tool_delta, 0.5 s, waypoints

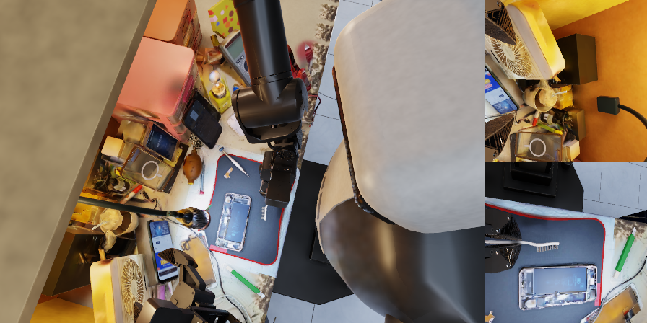R 74 822 105, -8 93 -37, -98 -1 19, 4. L -193 641 -79, -73 60 31, 40 1 92, 92. Camera 884, 0 97 24, 100 0 0

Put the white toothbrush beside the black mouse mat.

R477521485479511559496
